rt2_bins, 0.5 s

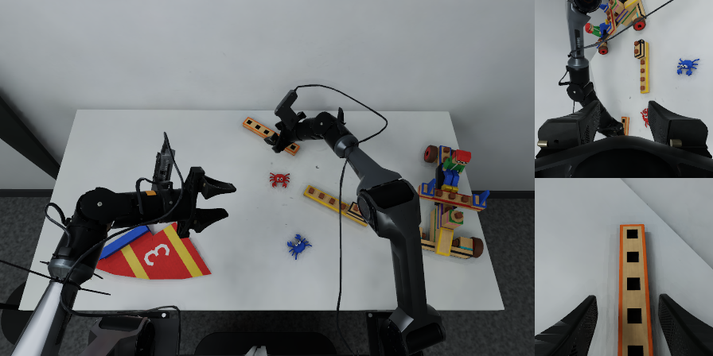R 537 -12 43, 37 58 -72, 84 -54 0, 53. L 230 92 282, 29 -81 -52, -58 28 -77, 53. Camera -4 14 884, 42 -1 -91, 1 -100 1

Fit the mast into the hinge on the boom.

0 133 130 123 129 125 128 120 128 128 128 128 128 128 122
